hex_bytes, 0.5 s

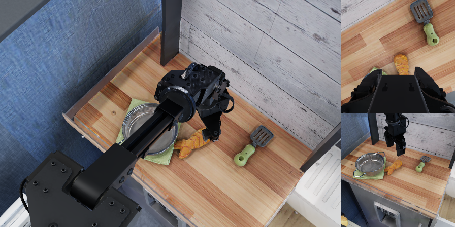R 54 684 278, 3 100 2, 36 1 -93, 49. Camera 769, 0 92 39, 100 0 0

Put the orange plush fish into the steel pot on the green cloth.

81C8368D77EA7C3925000
